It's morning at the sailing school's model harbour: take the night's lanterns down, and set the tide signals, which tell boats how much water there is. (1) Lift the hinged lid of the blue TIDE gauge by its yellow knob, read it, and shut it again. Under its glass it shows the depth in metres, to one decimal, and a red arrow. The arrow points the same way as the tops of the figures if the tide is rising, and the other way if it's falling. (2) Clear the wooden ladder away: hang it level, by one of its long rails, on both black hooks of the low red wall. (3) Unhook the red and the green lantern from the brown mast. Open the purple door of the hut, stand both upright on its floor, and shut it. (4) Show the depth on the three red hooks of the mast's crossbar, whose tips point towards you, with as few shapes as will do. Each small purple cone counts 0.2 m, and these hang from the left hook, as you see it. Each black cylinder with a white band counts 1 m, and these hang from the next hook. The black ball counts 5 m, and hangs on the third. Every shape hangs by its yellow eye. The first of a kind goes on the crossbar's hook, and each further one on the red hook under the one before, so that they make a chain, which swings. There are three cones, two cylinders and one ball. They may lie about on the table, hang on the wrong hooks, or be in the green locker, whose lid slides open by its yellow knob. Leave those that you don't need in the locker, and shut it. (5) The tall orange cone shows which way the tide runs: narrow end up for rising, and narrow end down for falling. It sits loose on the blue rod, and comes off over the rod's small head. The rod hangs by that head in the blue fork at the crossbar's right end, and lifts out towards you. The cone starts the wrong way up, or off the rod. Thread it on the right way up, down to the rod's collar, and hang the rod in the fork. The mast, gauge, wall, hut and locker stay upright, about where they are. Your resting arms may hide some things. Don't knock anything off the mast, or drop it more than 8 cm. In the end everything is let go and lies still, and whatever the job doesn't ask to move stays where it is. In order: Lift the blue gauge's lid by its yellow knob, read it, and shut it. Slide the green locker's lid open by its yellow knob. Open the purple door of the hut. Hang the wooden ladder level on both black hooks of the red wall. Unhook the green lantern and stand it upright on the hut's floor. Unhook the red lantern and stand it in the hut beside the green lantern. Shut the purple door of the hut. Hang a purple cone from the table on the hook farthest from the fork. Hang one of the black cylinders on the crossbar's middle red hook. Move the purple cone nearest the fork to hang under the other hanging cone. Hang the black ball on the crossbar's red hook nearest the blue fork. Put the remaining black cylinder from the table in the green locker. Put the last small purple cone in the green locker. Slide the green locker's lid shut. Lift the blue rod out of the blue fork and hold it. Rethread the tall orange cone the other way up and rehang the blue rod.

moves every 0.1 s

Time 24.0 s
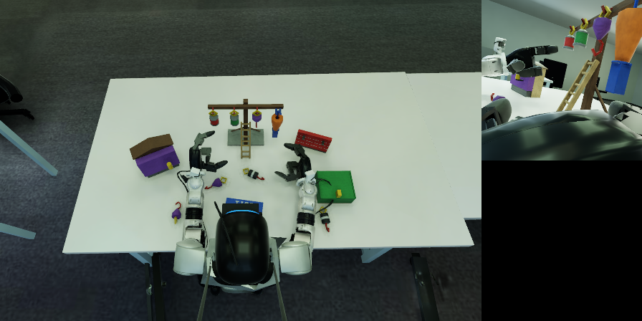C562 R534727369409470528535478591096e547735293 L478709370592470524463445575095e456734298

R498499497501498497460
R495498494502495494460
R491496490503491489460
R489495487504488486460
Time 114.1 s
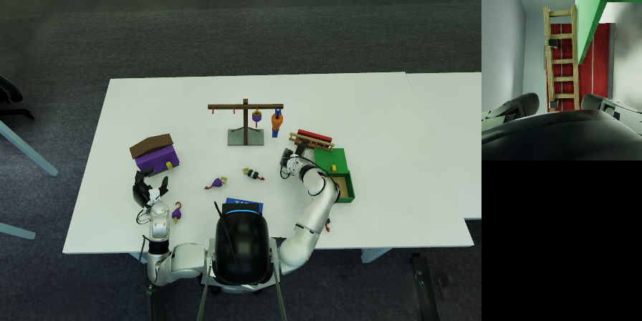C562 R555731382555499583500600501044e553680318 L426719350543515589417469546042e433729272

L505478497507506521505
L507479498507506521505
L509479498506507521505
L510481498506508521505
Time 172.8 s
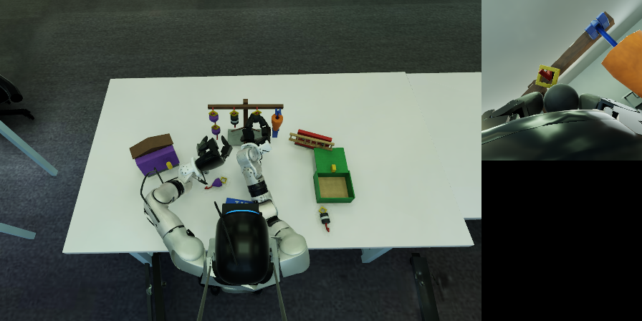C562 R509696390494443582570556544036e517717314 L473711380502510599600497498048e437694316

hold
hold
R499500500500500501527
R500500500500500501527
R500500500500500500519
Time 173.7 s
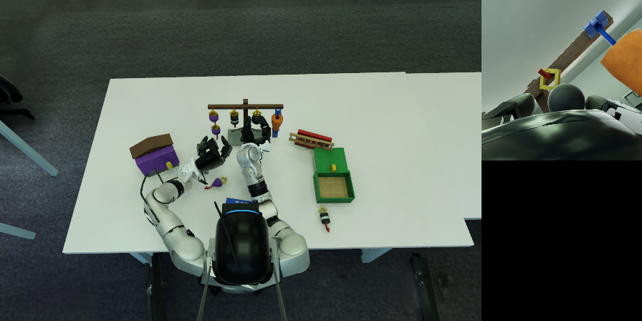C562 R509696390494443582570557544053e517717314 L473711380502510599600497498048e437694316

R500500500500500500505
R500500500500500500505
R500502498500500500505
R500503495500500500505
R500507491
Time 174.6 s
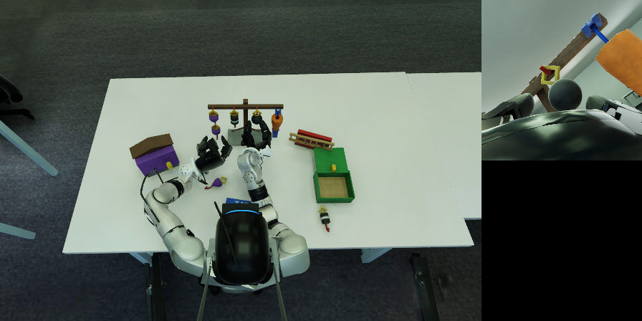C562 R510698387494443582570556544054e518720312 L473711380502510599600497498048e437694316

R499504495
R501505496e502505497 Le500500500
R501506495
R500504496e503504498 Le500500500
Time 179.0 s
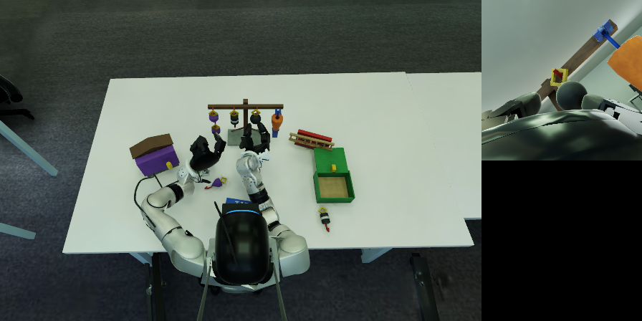C562 R508696383493440580569555547042e519722311 L468706379502515599592461504048e434697313

R484545478502465451500 L491483497497498476500
R480549475502460444500 L491483497497498476500
R477554471503456437500 L491484497497498476500
R474558468504452431500 L491484496498498476500
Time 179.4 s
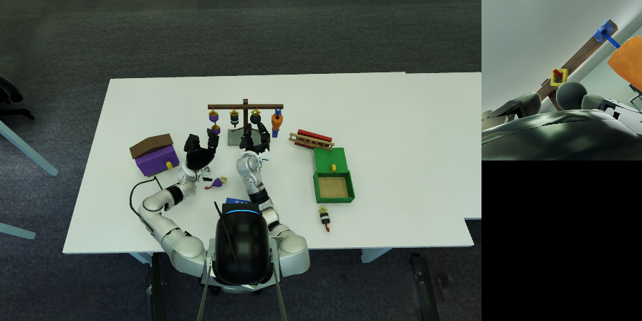C562 R508696383493440580569555547042e519722311 L464701378503518598578438509048e432699311

R474558468504452431500 L495488497499499484500
R474558468504452431500e575532475 L498492498500500492500
R474558468504452431500e575532475 L501496499
R474558468504452431500e575532475 L501498499
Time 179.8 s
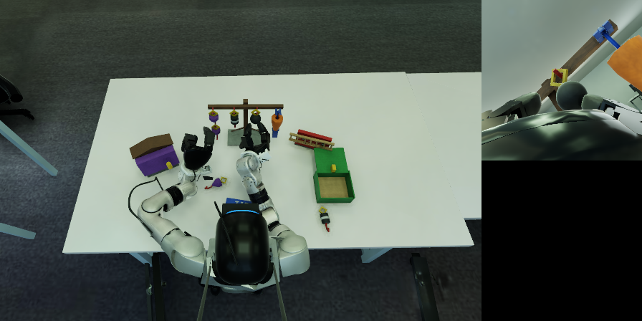C562 R508696383493440580569555547042e519722311 L463699378503519598571430511048e431699311

R474558468504452431500e575532475 L501498499
R474558468504452431500e575532475 L502499499
R474558468504452431500e575532475
R474559468504452431500e575532475
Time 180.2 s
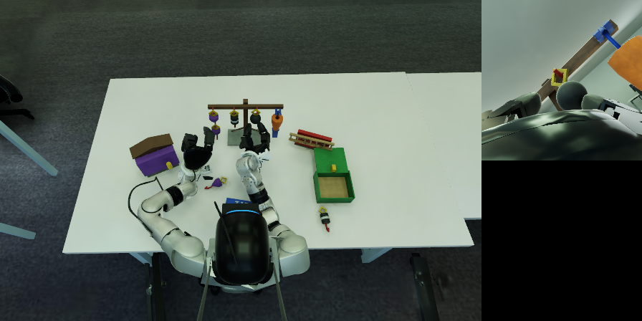C562 R508696383493440580569555547042e519722311 L463699378504518598570430510048e431699311

R474558468504452431500e575532475
R474559468504452431500e575532475
R474559468504452431500e575532475
R474559468504452431500e575532475
R474559468504452431500e575532475
R500500500500500500500
hold
R503499503
R504499503
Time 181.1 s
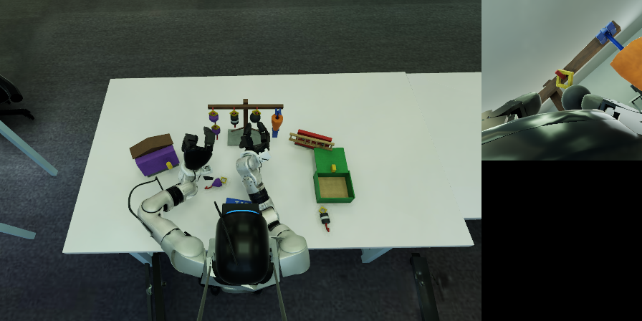C562 R508695383493439579569554548042e519722311 L464699378504518598570430510048e431699311

R503500502
R503502501
R502502501
R502502501
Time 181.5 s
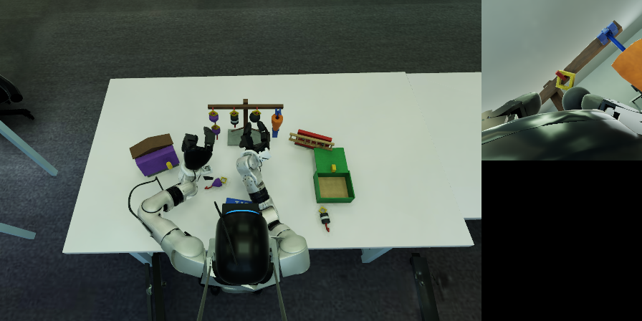C562 R508695383492440579569554548042e519722312 L464699378504518598570430510048e431699311

R502502501
R502502501
hold
hold
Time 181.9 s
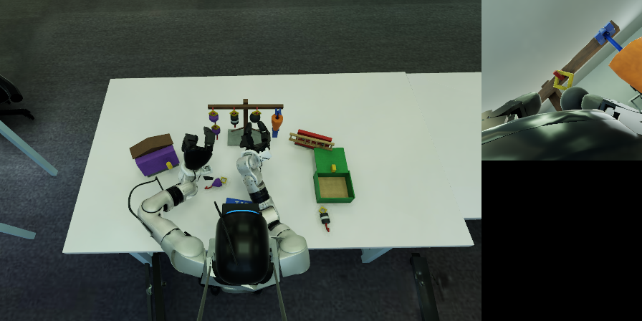C562 R509696384493440580569555547042e519722312 L464699378504518598570430510048e431699311

hold
hold
R508501494499502497500
R516502489498504493500
R522502483498506490500
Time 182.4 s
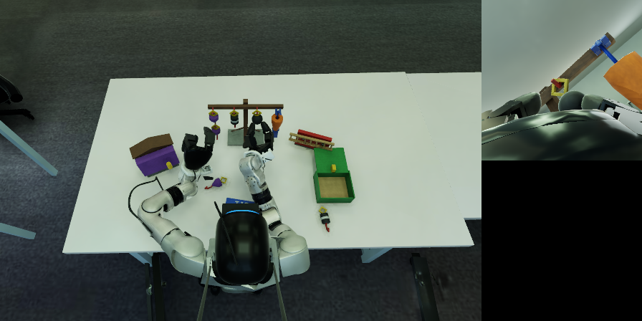C562 R511695382494441581571554545042e521723311 L464699378504518598570430510048e431699311

R500500500500500500500
R500500500
R501502499
R499497499502500497500
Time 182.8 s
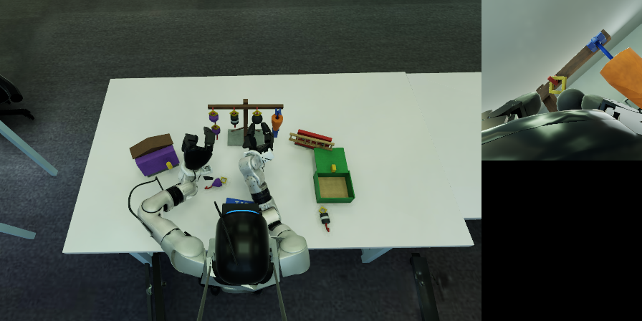C562 R511696383494442581571555544042e520722311 L464699378504518598570430510048e431699311

R496498500
R497499500
R498499499
R498499499
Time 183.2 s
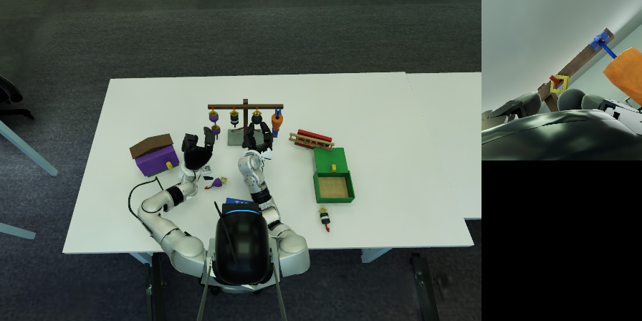C562 R511695383494442581571554545042e520722312 L464699378504518598570430510048e431699311

R498499499
hold
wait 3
R500492498503502498500 L499497500500500497500
R500485496505504495500 L498493500500500494500
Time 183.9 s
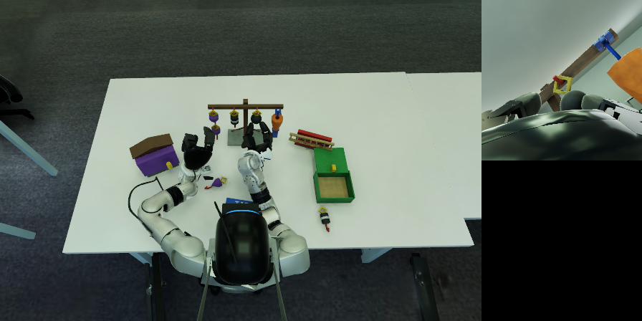C562 R510695383493441580571553546042e520722312 L464699378504518598570429510048e431699311

R503475494508507491500 L498489501500500489500
R504470492509508489500 L497486502500500487500
R510470491510507487500e498497502 L496484502500500485500
R513473491510506487500e500500500 L496484501500501485500
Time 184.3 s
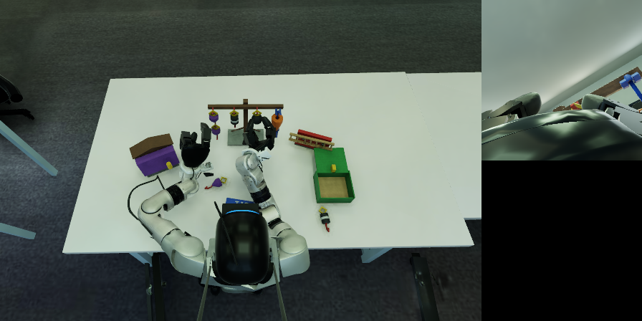C562 R511684380489433573581537546042e521721313 L463694378507516598558419509048e432700311

R526482491510504487500 L497486501500501487500
R537491493510503487500 L498488501500501489500
R540503494507498491500 L499493501499500493500
R536510496504494495500 L500497500499500496500
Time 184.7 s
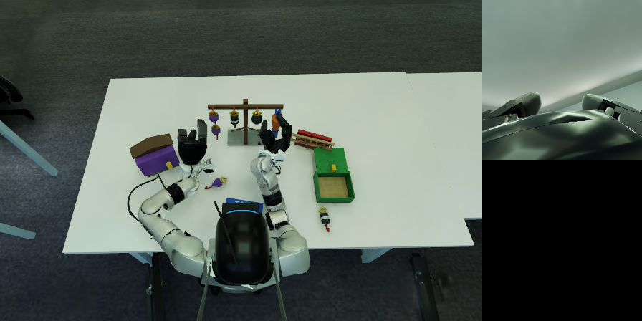C562 R523683378480428566586520547042e529725311 L462690378509515599549413509048e432700311

R527511498502494498500
R528514499501494499500
R531518501500494500500
R529517501500495500500
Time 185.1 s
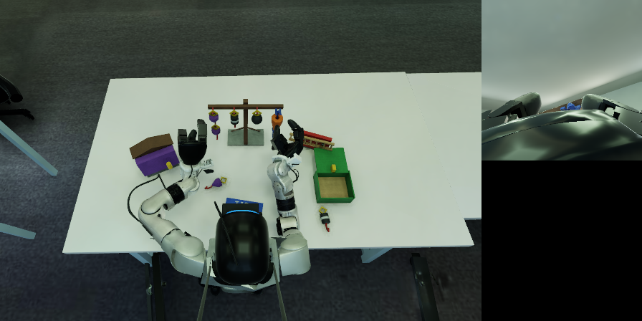C562 R533689378473428564583517554042e537729307 L462690378509515598548413509048e432700311

R531510496500500497505
R536508492499506493505
R529504492499506494500
R528504490499507493500
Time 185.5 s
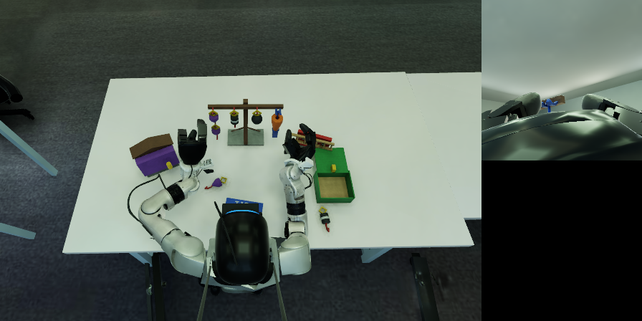C562 R542692376470431566585512551042e543730303 L462690378509515598548413509048e432700311

R533506487498509490500
R532505488498509490500
R532504485499510488500
R535506483499512485500
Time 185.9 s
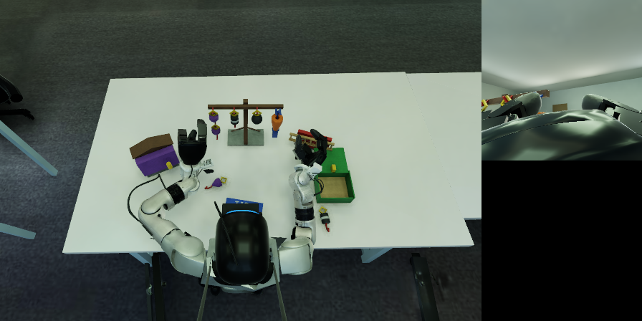C562 R552696372467438571590501543042e550731298 L462690378509515598548413509048e432700311

R538507479499514482500
R536504478500514481500
R534502478500514481500
R532502478500514480500
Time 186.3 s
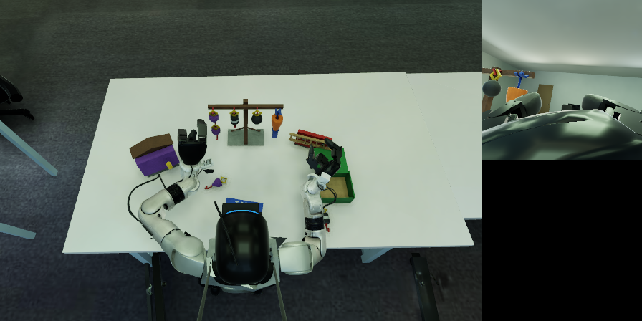C562 R562700365464448578593481530042e556732289 L462690378509515598548413509048e432700311

R530501477501514480500
R529500477501514479500
R527498477501513479500
R526498478501513478500
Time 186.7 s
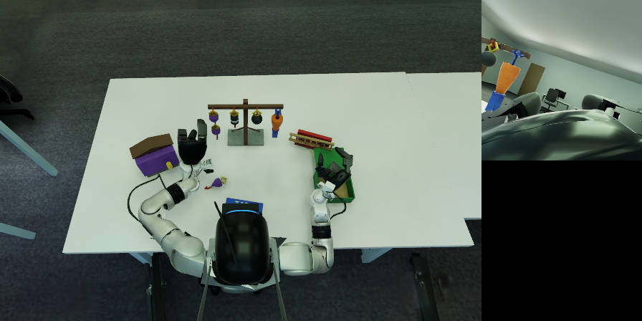C562 R570702358463458583589459519042e560731281 L462690378509515598548413509048e432700311

R524498478500513478500
R523498478500512477500
R521497478500512477500
R521497478500511477500
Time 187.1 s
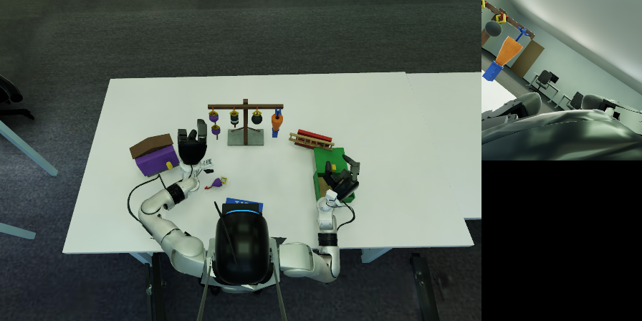C562 R575703352463469588577438511042e563729274 L462690378509515598548413509048e432700311

R519496479500511477500
R518496479500510476500
R516495480500510476500
R515496480500510476500
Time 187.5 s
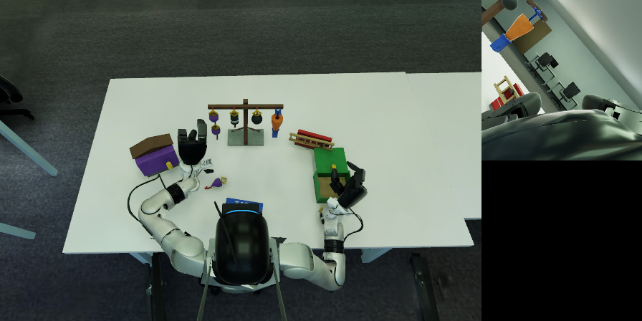C562 R579704346464481591560420507042e565727268 L462690378509515598548413509048e432700311

R514495480500509475500
R513495481499509475500
R512495481498508475500
R511495482498507475500
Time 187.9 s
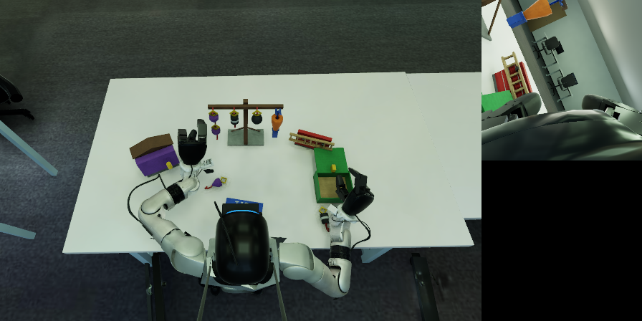C562 R581705341466492594539408506042e566724264 L462690378509515598548413509048e432700311

R509495482498506475500
R508495483498506475500
R507495483498505475500
R507495484497505475500
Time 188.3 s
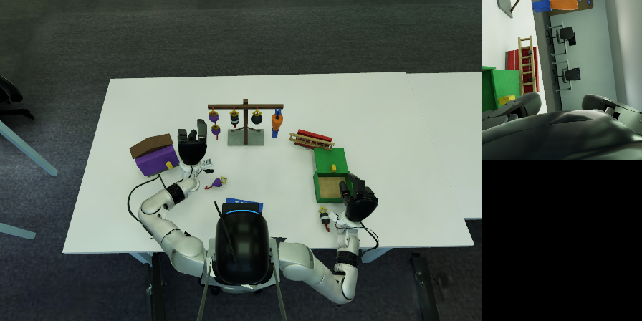C562 R581706336469507595510401510042e568720259 L462690378509515598548413509048e432700311

R506496485497504475500
R505496485497503475500
R504496486496502475500
R504497486496502475500
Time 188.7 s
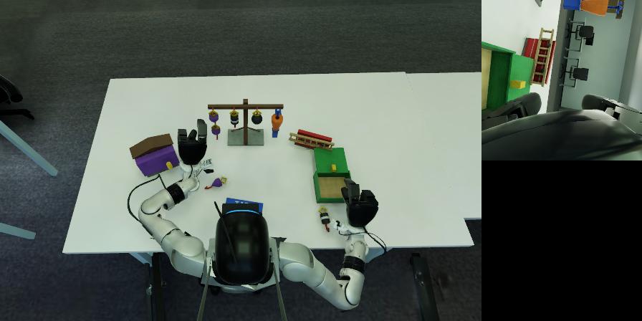C562 R580707332473521594482403516042e569716256 L462690378509515598548413509047e432700311

R503497487496501476500
R502498487495501476500
R501499488494500476500
R500498488495498476500
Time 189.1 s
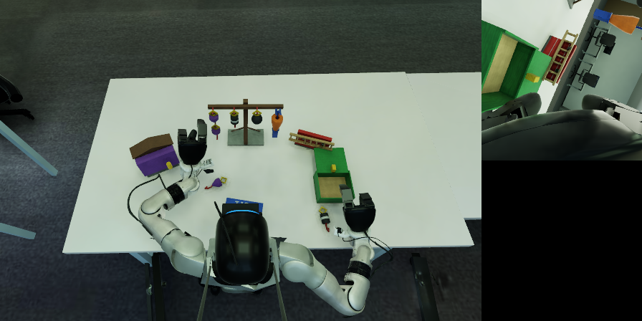C562 R578709328478535591457413523042e570711252 L462690378509515598548413509047e432700311

R500499489495497476500
R500500489494497477500
R499502489494496477500
R498502489494495477500
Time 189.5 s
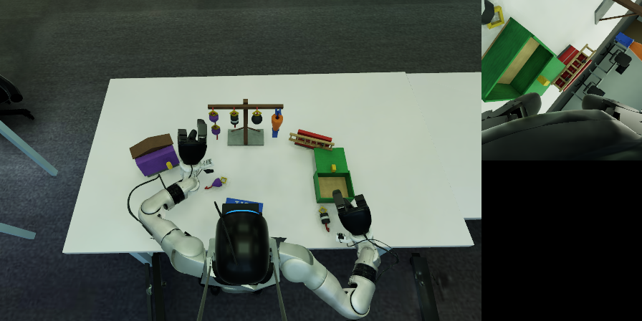C562 R575712325482548586435429526042e570707250 L462690378509515598548413509047e432700311

R498504489493494477500
R499505489493494478500
R499506490493493479500
R499507490493492479500
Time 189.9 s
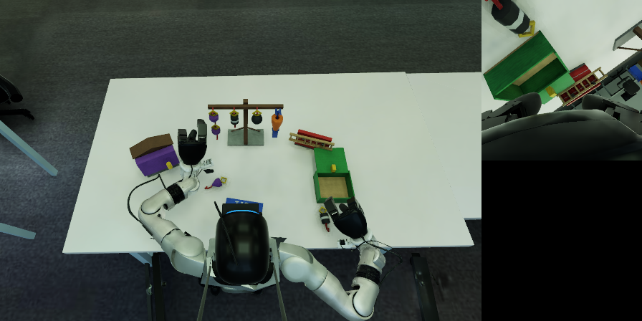C562 R573716321487560579417449525042e571703249 L462690378509515598548413509047e432700311

R499508490493491479500
R499509490493491479500
R500511490493491480500e501494499
R500512490493490480500e501495500
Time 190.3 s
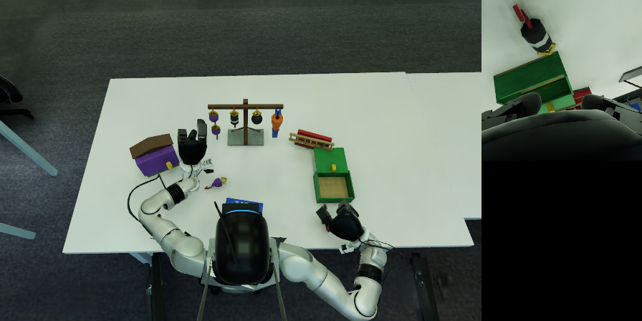C562 R570722318491570571406472517042e571700249 L462690378509515598548413509047e432700311

R501514490493490480500
R502516490493489480500
R503516491494489481500
R504517492494490482500
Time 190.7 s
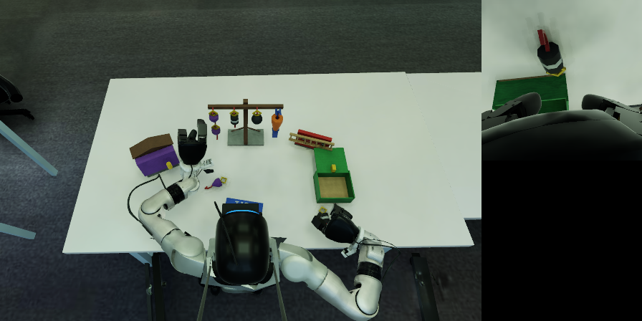C562 R568729315497577563400494504042e572699249 L462690378509515598548413509047e432700311

R505511494496493487500
R505509496497495489500
R506508497498496490500e504484505
R506508498499496490500e505481507
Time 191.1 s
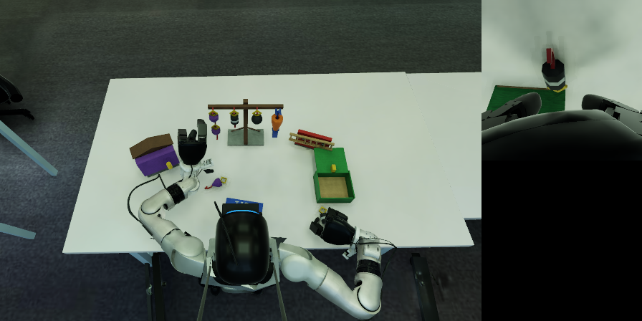C562 R568734313502580559400507494042e573696251 L462690378509515598548413509047e432700311

R506506500500497491500
R507501502501500495500
R507502501500499494500
R508503500500499494500e503487507
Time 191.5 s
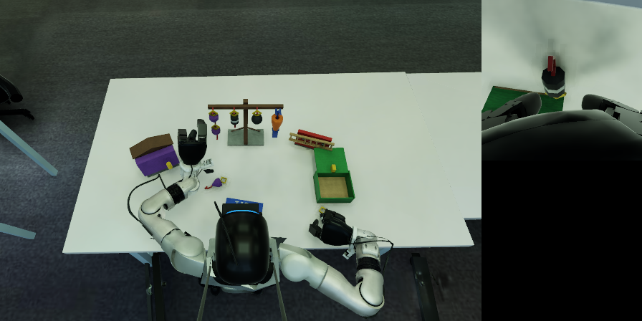C562 R567736312504581559401513490042e574693253 L462690378509515598548413509047e432700311

R508505501500498492500e504484509
R508502502500500495500
R508498503502502497500
R508496502501503498500
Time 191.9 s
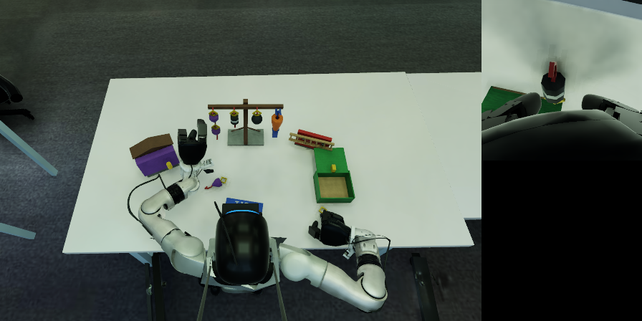C562 R567738312506581559402517486042e575690255 L462690378509515598548413509047e432700311

R507496502501502498500
R507496502
R507496502
R506496502
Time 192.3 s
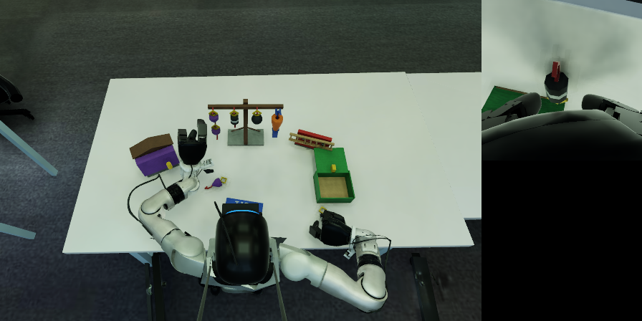C562 R568738313507581559402518487042e575690255 L462690378509515598548413509047e432700311

R504497502
R502498501
hold
hold
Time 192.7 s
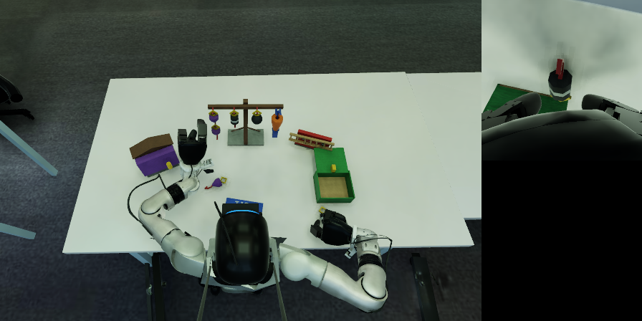C562 R569737313508580559402519488042e575690255 L462690378509515598548413509047e432700311

hold
R501508505500500500506
R503515511501500500506
R503520511500501500505
R503520507e506501520
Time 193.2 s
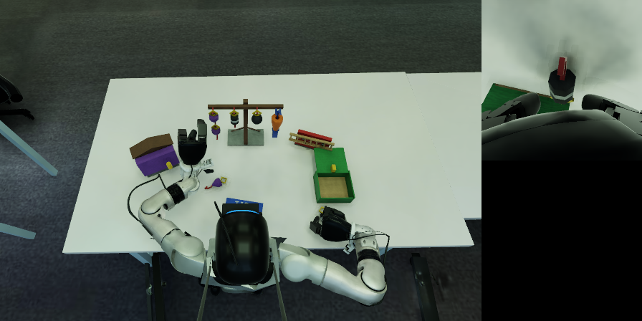C562 R570741317508579561403519488043e576692259 L462690378509515598548413509047e432700311

R502517503e504497517
R502513502
R502507501499501501470
R501505499498501500470
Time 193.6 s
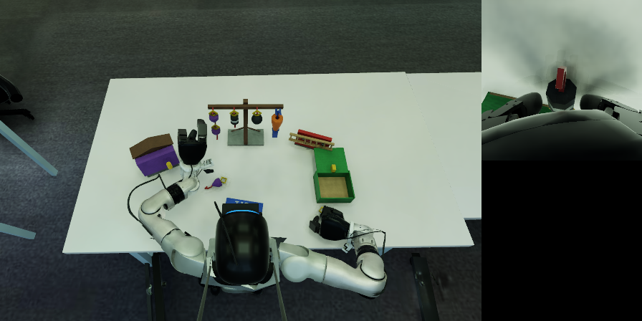C562 R570744318508580560402519488033e577692263 L462690378509515598548413509047e432700311

R500503498499500500478
R499502499499500500490
R499502499499500500493
R499502499499500500493
R500502499499500499493
R500495498
R500489498
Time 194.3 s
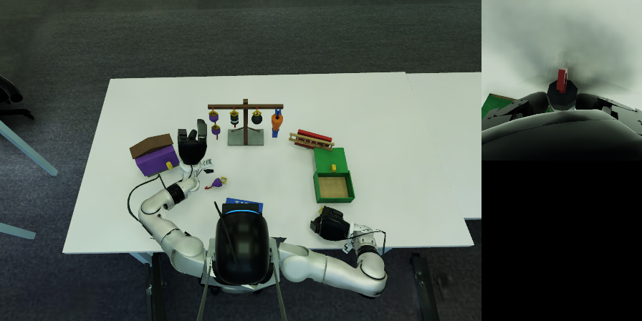C562 R570744317509581558403519489026e577691263 L462690378509515598548413509047e432700311

R500477500
R499467505503499501490
R498472507504499501490
R498482508504499501490
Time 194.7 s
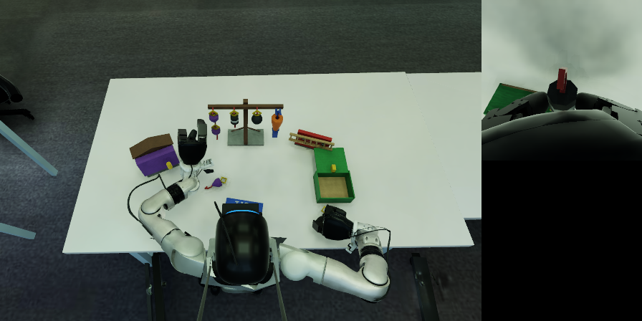C562 R571737317509582557403519488026e576687260 L462690378509515598548413509047e432700311

R499492505503499500490
R500496503
R500496502
R500496502
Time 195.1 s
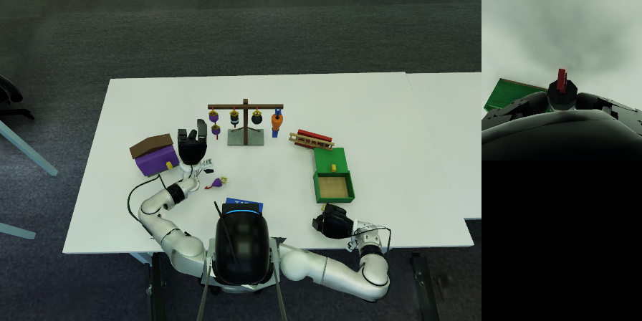C562 R571736318509581558403519488026e576687260 L462690378509515598548413509047e432700311

R500497502
hold
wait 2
R495496500501504500490 L498497500500501496500
R491492500502508499490 L496493500500501493500
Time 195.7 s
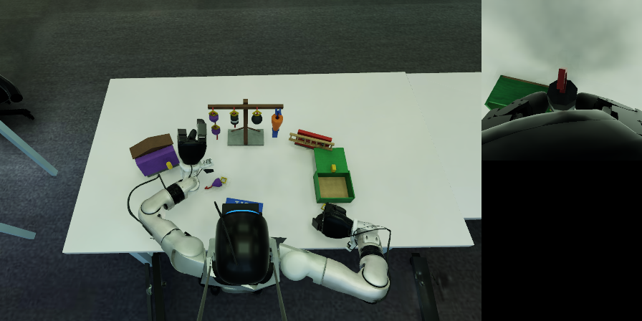C562 R570735318511580559402520491026e576687259 L462689378509515598546412509047e432700311

R484487500503513499490 L494489500500501487500
R481483501505516498490 L492487500500501484500
R481480501506518499490 L492487500500501485500
R482480501506519499490 L494489499500502487500
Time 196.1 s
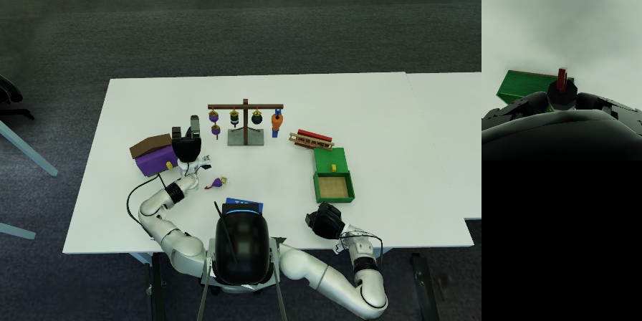C562 R565730317525576560403521513026e572687250 L459685378512512598531405508047e432700310

R486481502506520500490 L497494499500501492500
R489482502505521500490 L499498500499501496500
R493484504505521501490
R495485504505521502490
